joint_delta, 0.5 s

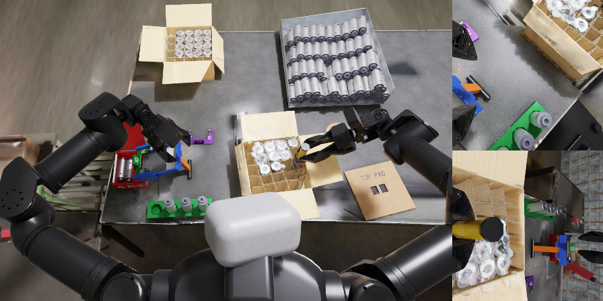R joints 71 -119 -47 -83 -68 -20 68, 446 -203 189, -12 83 -55, 99 14 0, 22. L joints 83 117 85 -103 18 -3 -76, 447 189 201, -5 -38 -93, -76 62 -21, 55. Camera -38 29 1153, 46 2 -89, 1 -100 -1

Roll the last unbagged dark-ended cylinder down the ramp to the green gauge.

R510495500507500491496478 L528520550489790742600501
